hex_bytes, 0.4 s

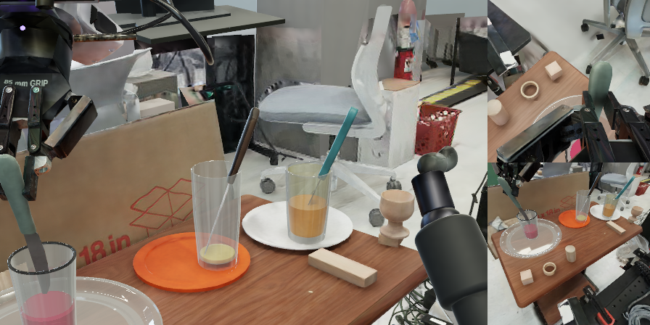R -206 228 558, 2 73 -68, -100 0 -3, 18. Camera 434, 0 35 94, 100 0 0

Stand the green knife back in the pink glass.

7247FF898800800800FFD
